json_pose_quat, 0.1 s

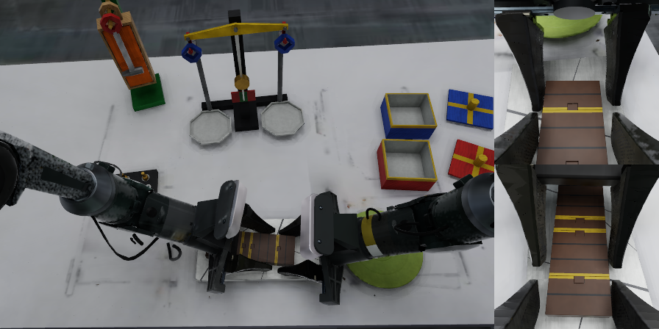R 187 -37 25, 9 76 -65, 99 -13 -1, 54. L 193 4 31, -12 -81 -57, -99 14 1, 54. Camera 17 -2 569, 52 5 -85, -2 -100 -7
{"right": {"position": [0.187, -0.037, 0.025], "rotation": [0.281, -0.683, -0.597, -0.314], "gripper": 0.054}, "left": {"position": [0.193, 0.004, 0.031], "rotation": [0.351, 0.582, -0.669, 0.300], "gripper": 0.054}}

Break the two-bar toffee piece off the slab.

{"right": {"position": [0.188, -0.036, 0.027], "rotation": [0.282, -0.684, -0.593, -0.318], "gripper": 0.053}, "left": {"position": [0.195, 0.006, 0.029], "rotation": [0.345, 0.584, -0.670, 0.300], "gripper": 0.053}}
